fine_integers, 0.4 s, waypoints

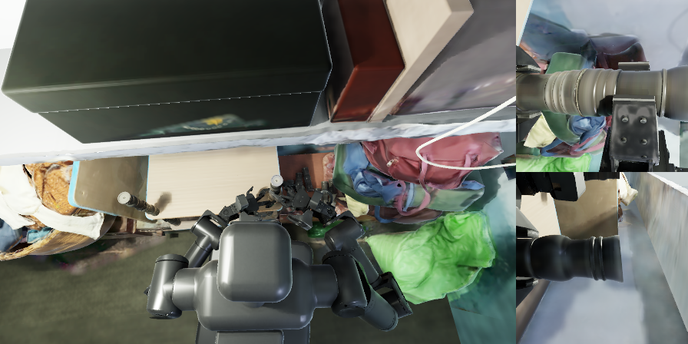R 324 -72 177, 51 86 1, 86 -51 -1, 37. L 322 -75 70, 41 -90 -14, -91 -42 1, 37. Camera 63 -17 1113, 33 1 -94, -2 -100 -1
32369,-7200,17727,-15847,-9009,-15869,3698,32180,-7521,6952,16437,-10454,14216,3706

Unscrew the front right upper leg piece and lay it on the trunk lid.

32475,-7258,17817,-12894,-11611,-12907,0,32448,-7387,6952,16491,-10402,14268,0
